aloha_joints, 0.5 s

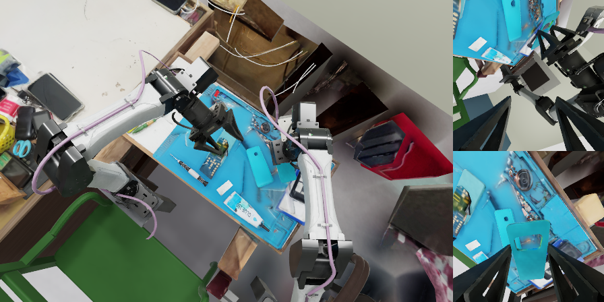R joints 38 137 126 -72 -7 -13, 381 10 95, 3 17 -99, 78 -63 -8, 53. L joints -8 85 67 -57 57 -66, 269 129 230, 3 -85 -53, 75 -33 57, 66. Camera 112 7 963, 19 15 -97, 64 -77 0
[-0.142, 1.484, 1.177, -0.997, 0.990, -1.157, 0.74, 0.657, 2.396, 2.203, -1.250, -0.116, -0.220, 0.59]

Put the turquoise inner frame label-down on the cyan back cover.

[-0.062, 1.542, 1.215, -1.204, 0.876, -1.150, 0.74, 0.671, 2.574, 2.405, -1.412, -0.031, -0.367, 0.56]
